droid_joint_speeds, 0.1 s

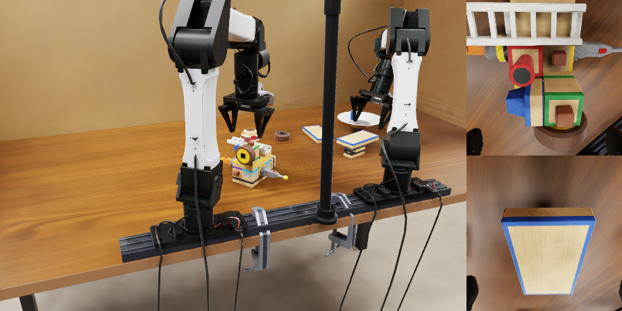R joints -31 119 96 -83 -13 41, 307 -381 91, -12 35 -93, -96 -27 2, 95. L joints -40 93 78 -76 0 12, 209 67 150, -2 0 -100, -80 -59 2, 83. Camera -722 420 517, 87 -30 -40, -33 -95 -1

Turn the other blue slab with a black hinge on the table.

[-0.06, 0.19, 0.01, -0.10, -0.19, -0.13, 0.00, 0.00, 0.00, 0.00, 0.00, 0.00, 0.00, 0.13]
